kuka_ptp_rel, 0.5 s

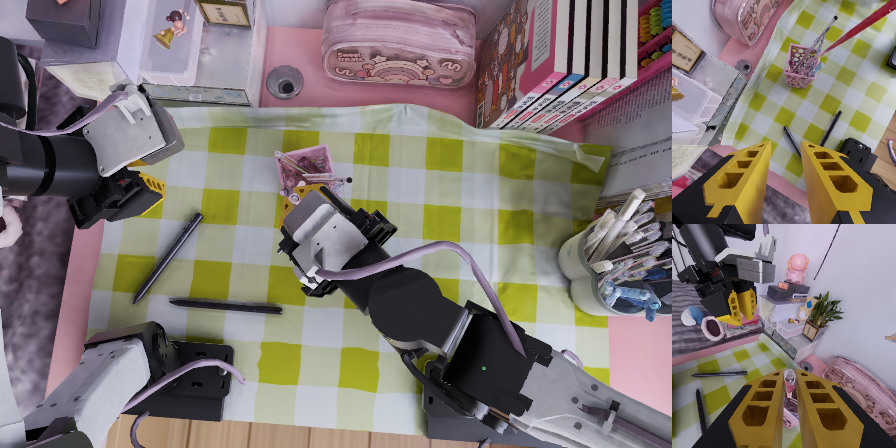R joints 65 49 29 8 19 -12, 187 41 255, 69 70 -19, 73 -64 26, 8. L joints 16 69 71 -84 29 74, 214 208 226, 24 -44 -87, -87 -50 1, 29. Camera 49 -8 801, 21 2 -98, 7 -100 0

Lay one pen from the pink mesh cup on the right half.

R: PTP_REL {A1 0.13, A2 -0.01, A3 -0.05, A4 0.13, A5 0.15, A6 0.03}
R: GRIP(1.6)
L: GRIP(29.9)
